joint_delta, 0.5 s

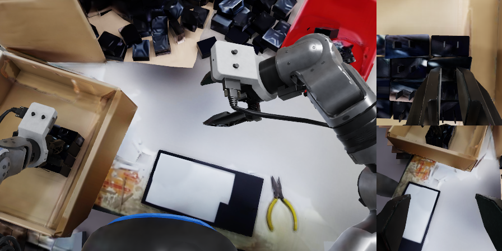R joints -88 -58 54 10 52 32 70, 298 -32 280, -9 75 -65, 100 8 -4, 66. L joints -29 80 -29 3 -72 51 -3, 275 281 76, 41 -11 -90, -26 -96 0, 15. Camera 91 -8 753, 33 1 -94, 4 -100 0

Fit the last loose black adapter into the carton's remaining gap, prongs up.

R500500500500500500500501 L499496498503504500499485
